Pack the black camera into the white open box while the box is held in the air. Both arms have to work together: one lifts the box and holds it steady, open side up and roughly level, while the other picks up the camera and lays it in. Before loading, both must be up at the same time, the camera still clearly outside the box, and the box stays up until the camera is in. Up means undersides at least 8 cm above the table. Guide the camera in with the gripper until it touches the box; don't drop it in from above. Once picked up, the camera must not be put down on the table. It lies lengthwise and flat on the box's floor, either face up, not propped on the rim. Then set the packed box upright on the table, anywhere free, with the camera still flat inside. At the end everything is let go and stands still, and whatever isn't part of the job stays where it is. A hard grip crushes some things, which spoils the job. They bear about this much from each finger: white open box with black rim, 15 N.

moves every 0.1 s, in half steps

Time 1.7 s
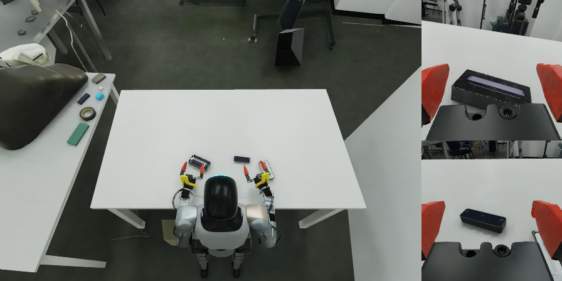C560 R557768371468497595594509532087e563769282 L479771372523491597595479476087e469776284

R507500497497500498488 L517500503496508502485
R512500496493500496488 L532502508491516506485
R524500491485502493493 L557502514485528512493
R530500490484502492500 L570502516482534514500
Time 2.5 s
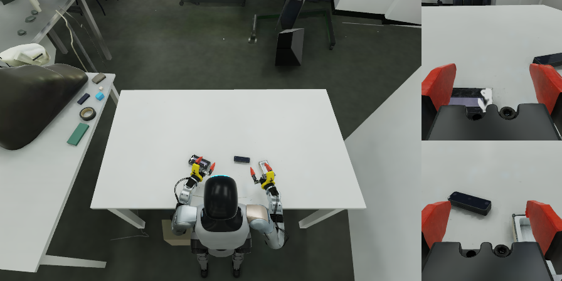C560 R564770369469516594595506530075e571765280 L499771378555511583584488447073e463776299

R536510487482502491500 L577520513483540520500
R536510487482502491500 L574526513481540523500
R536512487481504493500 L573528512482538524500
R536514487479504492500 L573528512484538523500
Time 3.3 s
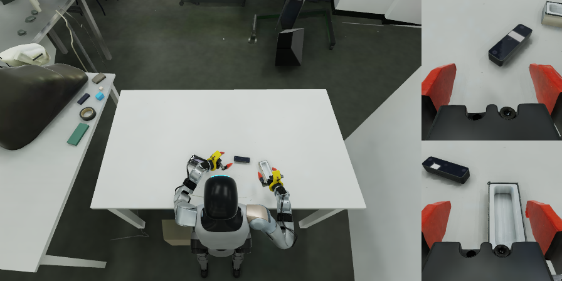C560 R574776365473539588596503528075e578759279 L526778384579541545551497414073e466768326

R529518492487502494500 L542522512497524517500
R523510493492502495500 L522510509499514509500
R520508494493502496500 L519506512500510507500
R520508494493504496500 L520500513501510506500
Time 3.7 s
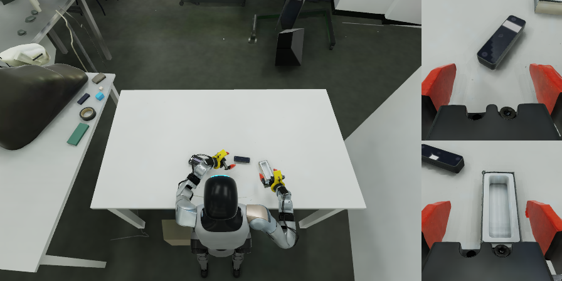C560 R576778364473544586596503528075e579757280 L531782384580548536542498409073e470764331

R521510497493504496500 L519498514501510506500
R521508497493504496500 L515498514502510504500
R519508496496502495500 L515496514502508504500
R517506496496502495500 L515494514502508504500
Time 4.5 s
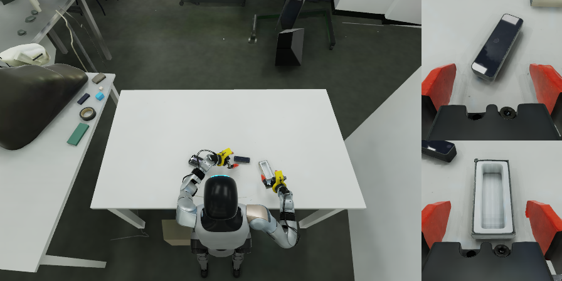C560 R579781363475548584596503527075e580757280 L536784386580553527532498405073e475760336

R512498500 L501486510
R512500500 L504484509
R510500499 L504484509
R510498499 L501484510
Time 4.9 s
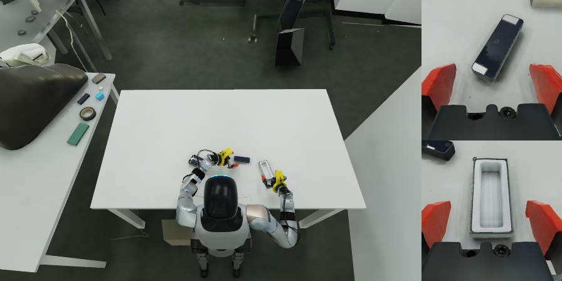C560 R579781363475549584596502527075e580756280 L536784386581553527532499405073e475760336

R507498500 L502486508
R504498500 L501490506
L500494504
hold
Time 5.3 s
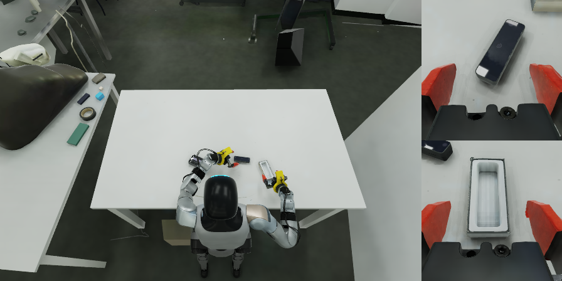C560 R580781363476549584596502527075e580756280 L536783387581552528532500405073e475759336

hold
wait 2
R498504503 L504502500500506500494
R497508508500498500500 L510506499500512500494
R495514511 L514510500502514501500
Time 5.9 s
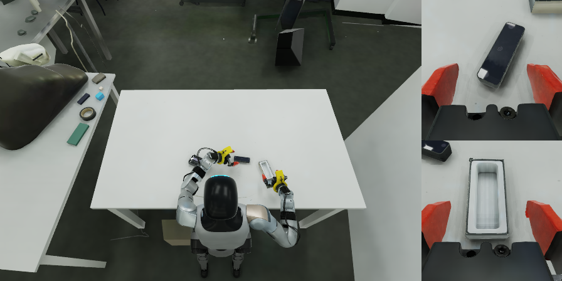C560 R580782364476549584596502527075e580757281 L537782387582552525529500404068e476758337

R494514510499496502500 L514512497502514501500
R494514510 L513512498500514500500
R494514510500496500500 L513512498500516500500
R495510508 L508512498500510500500
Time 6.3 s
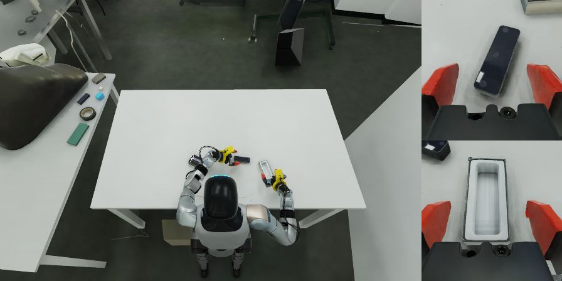C560 R579784365475549583596502528075e580757283 L540784387584551518521500402067e480756339

R494512506500498500484 L503514499499504502484
R494514506500498500484 L506512499499502502484
R495516508500498500491 L507512500499502502492
R495516508 L510510499
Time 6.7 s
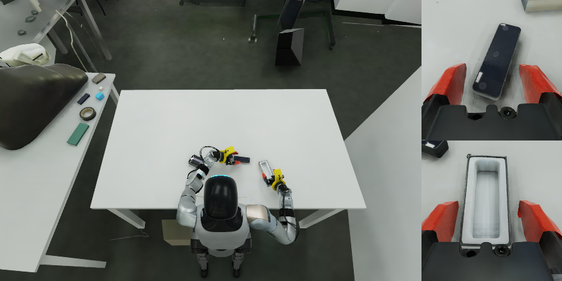C560 R579786367474550583596501529059e580758284 L541785388584551517520500402052e482755339

R493518507 L507512500
R493518507 L507512500
R494514506 L504510500
R493508503 L504506493
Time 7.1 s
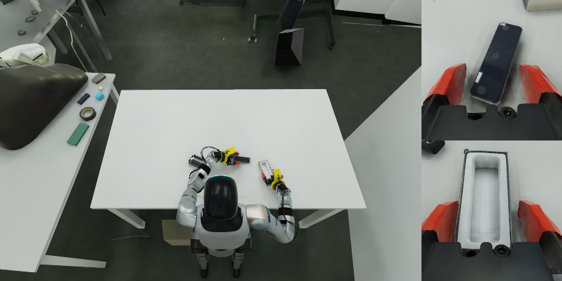C560 R579788368474550583596501529059e579759285 L543787388584551516519499402052e484754339

R494502501 L503504488
R493500503 L505500480
R494500501 L503504480
R494500501 L502502485
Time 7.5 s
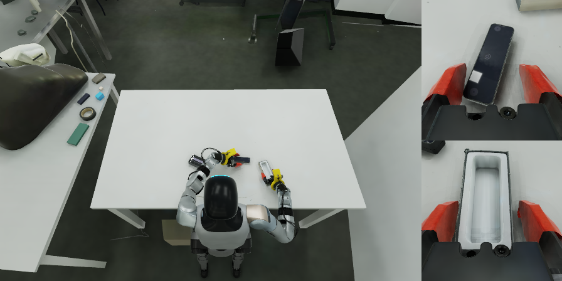C560 R579788368474550583596501529059e579759285 L543786385584551516519500402052e482757338

R494500501 L505502484502500501490
L503504483501500503490
L503506480499500502495
L503504480
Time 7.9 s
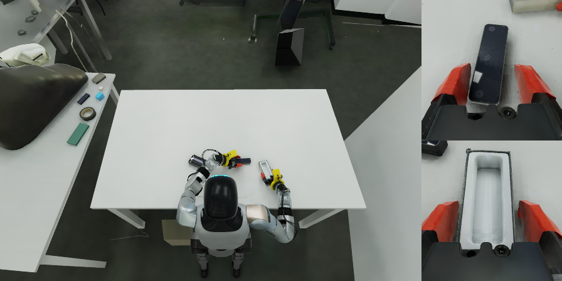C560 R578788368474549583596502529059e579759285 L544786383584551517519500402043e481758337

L501504484
L502504489
L500504493
L499506494
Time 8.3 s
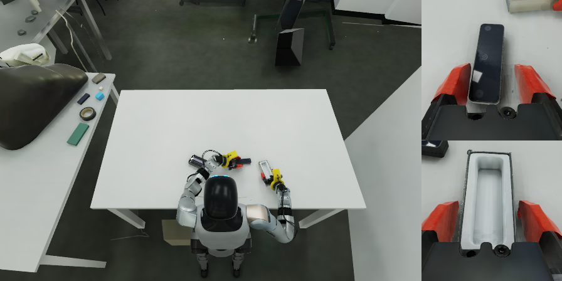C560 R578788368474549583596502530059e579760285 L544786382584551517519501402043e480759336

L500506496
L499506497
L499506497
L499504497
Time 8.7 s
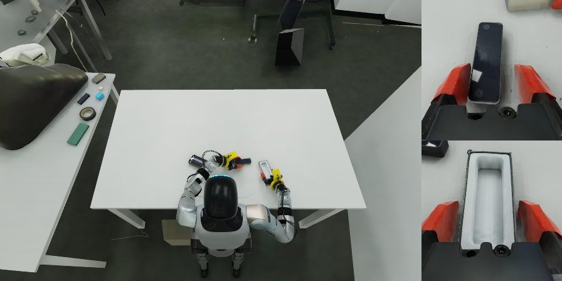C560 R578788368473549583596502530059e579760285 L544787381584552517519500402043e480759336

hold
hold
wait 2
R500500500500500500495 L498496503500510500500
R500500500500500500495 L493494507500518500500
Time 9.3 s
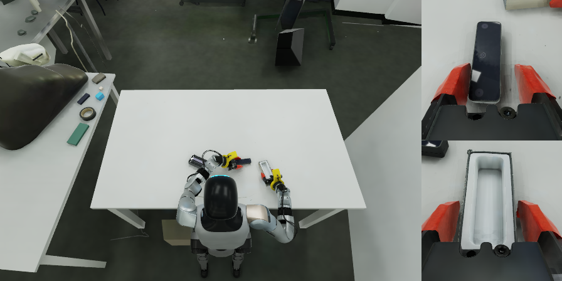C560 R578788368473549583596502530056e579760285 L544787381584552514516500401043e480759337

R500500500500500500492 L493498507500514500495
R501500498500500500492 L496500502500506500495
R500500500500500500492 L501498498501502498492
R500500500500502500493 L503498499501502498492
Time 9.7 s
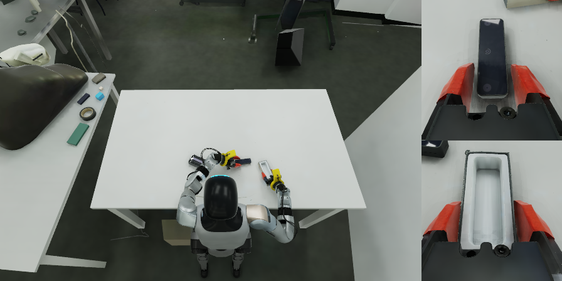C560 R578788368474549583596502530047e579760285 L543787382585552511512500401034e481757338

R503502499500502500495 L503496499501502498492
R501500498 L500500500500500500492
L502498501500500500492
R503502499500500500506 L502498501500500500492
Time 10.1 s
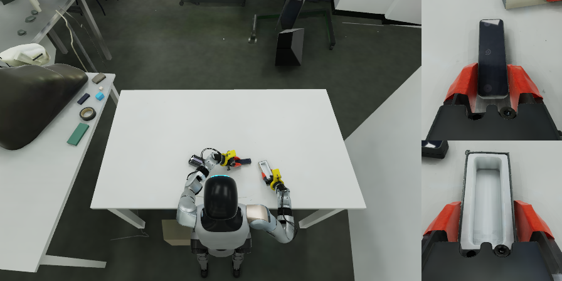C560 R578788368474549583596502529047e579760285 L543787382585552510512500401027e481757338

L502498501500500500495
L502498501500500500495
L500498500500500500506
hold
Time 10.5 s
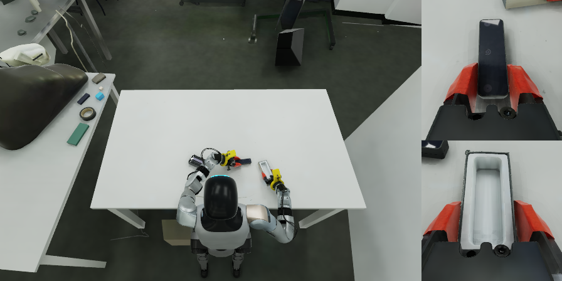C560 R578788368474549583596502529047e579760285 L543787382585552510512500401027e481757338

hold
hold
R498484499 L496474500
R497466498500498500500 L491448499
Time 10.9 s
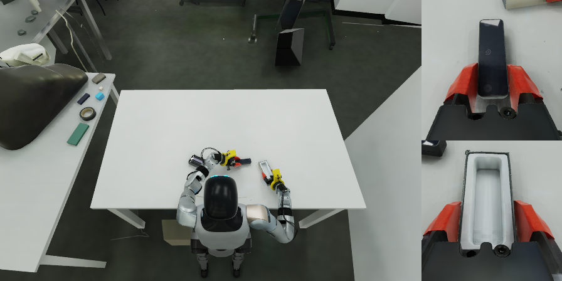C560 R579788367474550583596501529047e580759285 L542785382584553510512500401027e479756338

R483442497500490500500 L474414493500504500500
R473424498503482502500 L461394487499506502500
R461422495502476504500 L443390481499510502500
R456424491502472504500 L436394474496512502500
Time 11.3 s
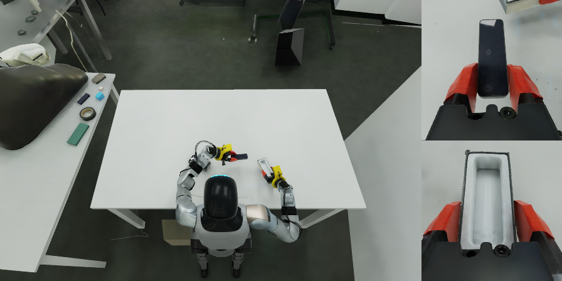C560 R575776367466550580592501539047e583754285 L534767381583555508508502400027e471751341

R454436490501472503500 L437412473496512502500
R457446490501472503500 L441426473496512502500
R459454491501474503500 L445438475497512501500
R473466495503482502500 L465458485497506498500
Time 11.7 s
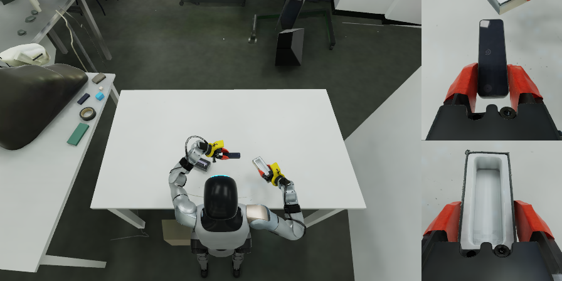C560 R568768365454551573585501552047e587750287 L524755377582557501501501400027e462744342

R465468492503478502500 L462462481497510501500
R454466490503470502500 L452458475498514503500
R456468491502470501500 L452460479500510504500
R451476488502466501500 L463472472498514503500
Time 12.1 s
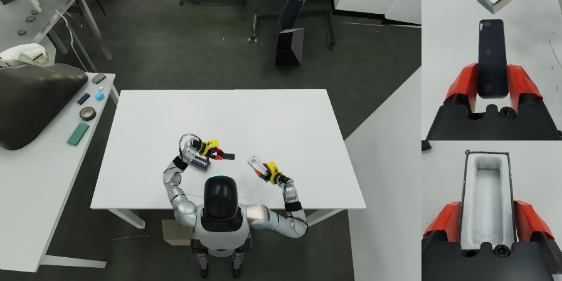C560 R561764364444550565576501565047e588747289 L517749373580560495493500400027e458740341

R442484483501460503500 L468482468498516503500
R433490482501454503500 L479490466501520506500
R434494480502454501500 L497498463500522507500e486478496
R436498481500456500500 L520504463502522508500e501476506
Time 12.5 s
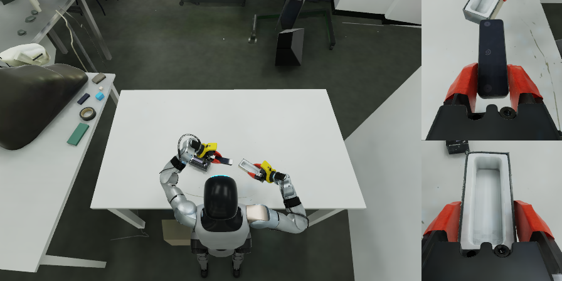C560 R549762361428549548556502583047e589746294 L515748367576564485481500402027e455737340

R441500482500458500500 L534506465500518507500
R461500487500470500500 L529506476498512503500
R473502490500480500500 L527504486498506503500
R481500493500484500500 L526502493
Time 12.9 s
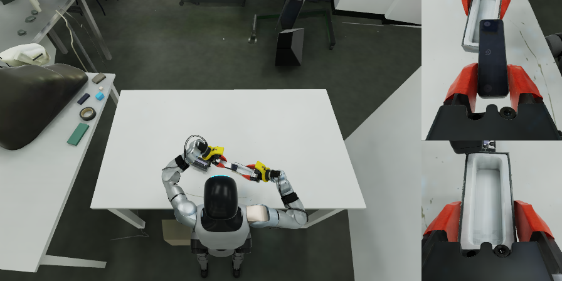C560 R542762359420549534541502591047e590745298 L521749362571567479472500404027e458735342

R482498496503486499500 L528500494
R485498498503488499500 L521500497498498499500
R487496499503490499500 L517498499e507490504
R487496499500492500500 L514498500e503488502
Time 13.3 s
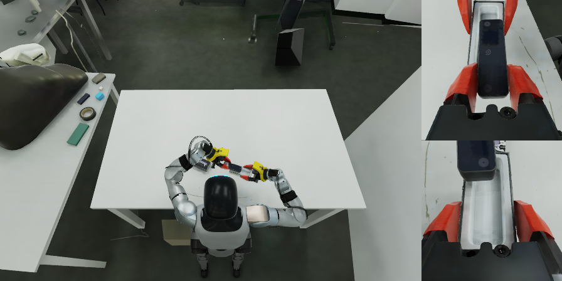C560 R539762358418549529534501594047e590745300 L525749360571567478470500404027e461735343

R489496498500492500500 L513500498498498499500
R489496498500492500500 L513500501
R491496499502492501500 L514498500498500499500
R493496500503494499500 L509496501
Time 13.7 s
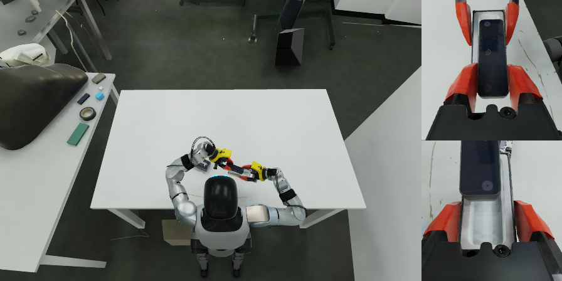C560 R537762357417550525530502595047e589745301 L528750358570568477469500405027e462734344

R497496501 L503496507
R499496502 L500496507
R499496502 L500496507
R499496502 L500496507
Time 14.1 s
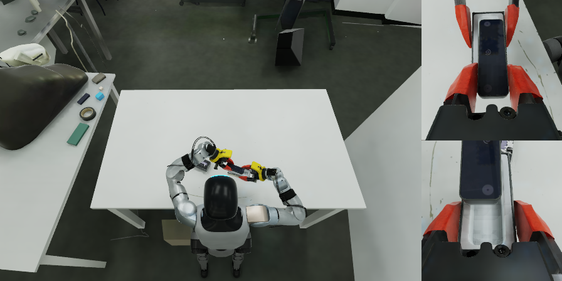C560 R537763357417550525529502596047e589745301 L528750358570568477469500405027e462734344

R499494502 L499496509
R499496502 L499496506
R499496502 L500496504
hold
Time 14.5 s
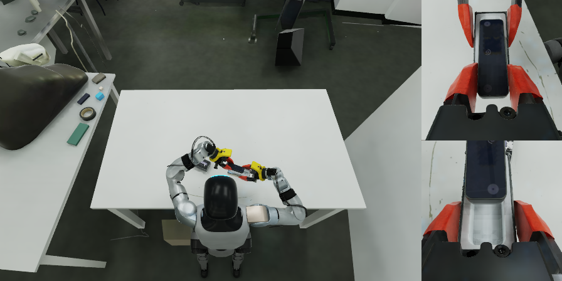C560 R537762357417550525529501596047e589745302 L528750359570567477470499405027e463734344

hold
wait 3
L509502496
L518502494
L522502495
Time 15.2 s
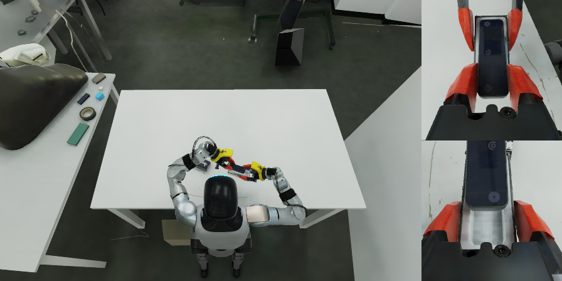C560 R537762357417550525529501596047e589745302 L530750359571567477470499405027e464734345

L519500496
L517500496499502502500
L511508497
L506514499
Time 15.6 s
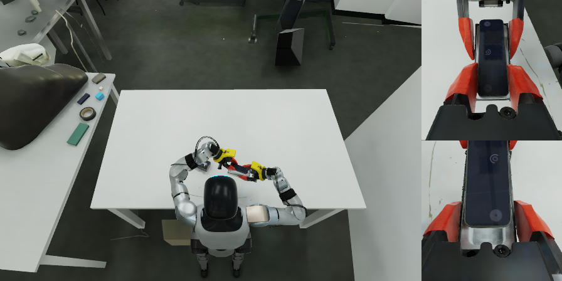C560 R537762357417550525529501596047e589745302 L533750358571566476469499405027e466734345

L503516499
L503514499
L501508498
L501506498
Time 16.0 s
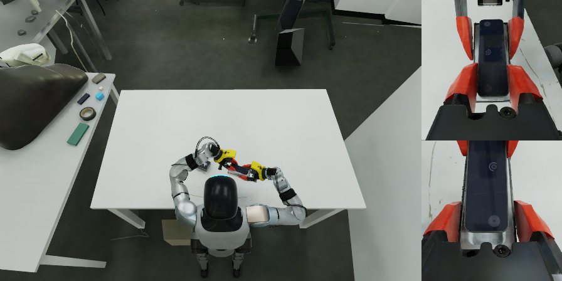C560 R537762357417550525529501596047e589745302 L533751358571566476469498405027e466735345

L501506498
L501506498
L501506498
L501504498
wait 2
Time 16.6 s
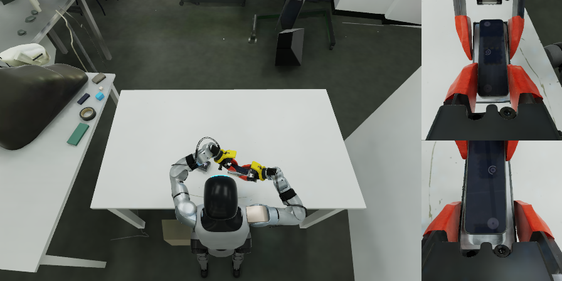C560 R537762357417550525529501596047e589745302 L533752358570567476469498405027e466735345

hold
L500504500
L503508499502498501500
L503512499
L503514499
L502512501
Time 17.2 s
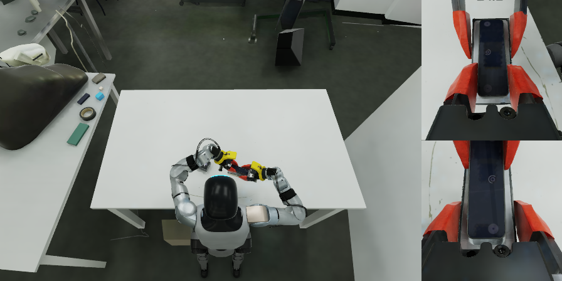C560 R537762357417550525529501596047e589745302 L534754358570567477470499405027e466736345

L503510499
L503512499
L503512499
L506510499
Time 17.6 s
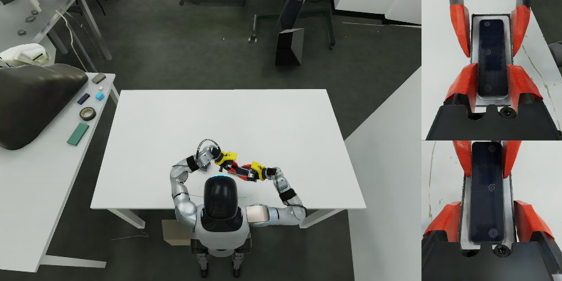C560 R537762357417550525529501596047e589745302 L534756358570567477470498405027e466738345

L507508497
L507506497
L507504497
L507502497
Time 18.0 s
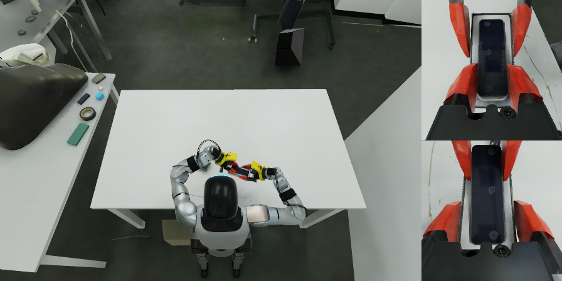C560 R537762357417550525530501595047e589745302 L534757358570567477470499405027e467738345

L504502498
L500500500
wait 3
L501500498500500500514
L501500498500500500510
hold
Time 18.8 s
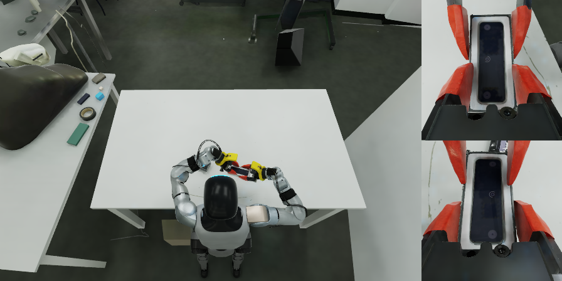C560 R537762357417550525529500596047e589745302 L535757357570567477470499405037e467738345

hold
hold
hold
L490484505
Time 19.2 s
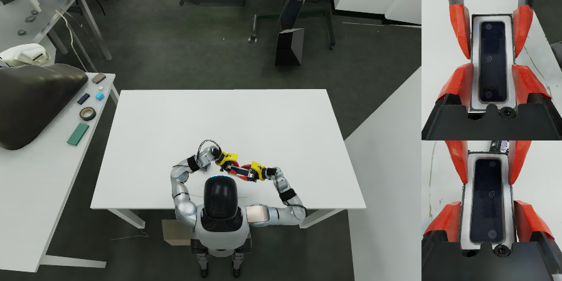C560 R537762357417550525529501596047e589745302 L535757358570568478470499404037e466738345

L480468506
L456446515
L436434519
L454454514
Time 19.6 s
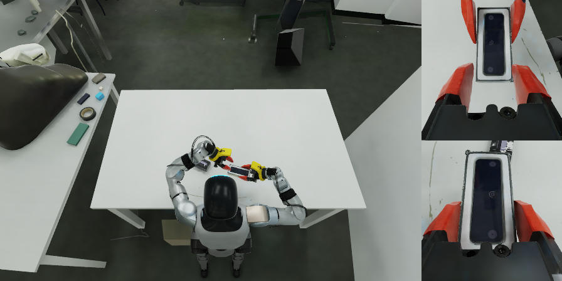C560 R537762357417550525529501596047e589745302 L526749361570569479472500404037e462733344

L482476503
L499492497
L500494500
L500494500
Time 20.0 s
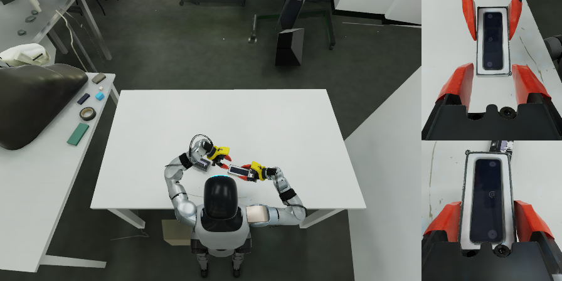C560 R537762357417550525529501596047e589745302 L525748361570568478471499404037e461732344

L500494500
L500494500
hold
hold
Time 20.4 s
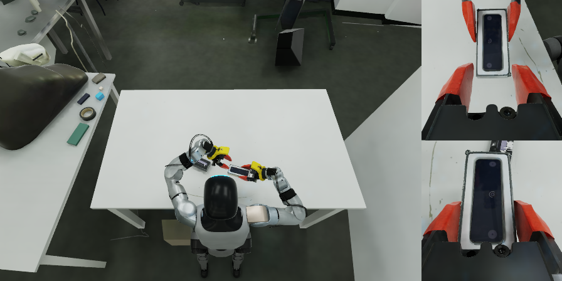C560 R537762357417550525529501596047e589745301 L525747361570568478470499405037e461732344

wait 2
R500530500
R500560500
R502558501
R503560499
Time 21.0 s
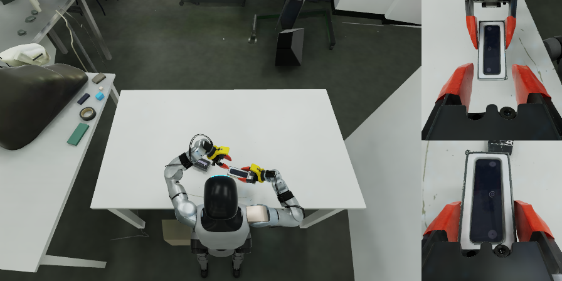C560 R537770358416549525530501595047e588749300 L525747361570568478470500405037e461732344

R501564498
R499560497
R499552497
R500544496
